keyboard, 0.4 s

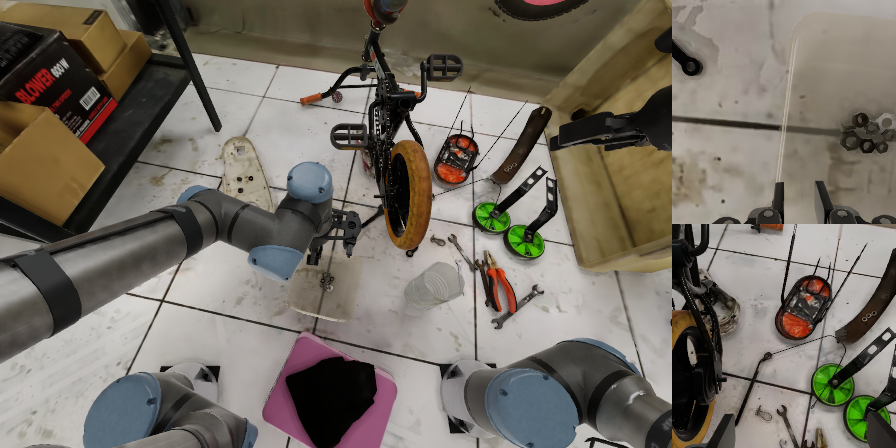R 390 321 309, -2 87 48, 100 2 2, 88. L -31 680 268, 0 100 0, -11 0 -99, 24. Camera 743, 2 89 45, 100 -3 0

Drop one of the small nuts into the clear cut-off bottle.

L> d3 s10 x1
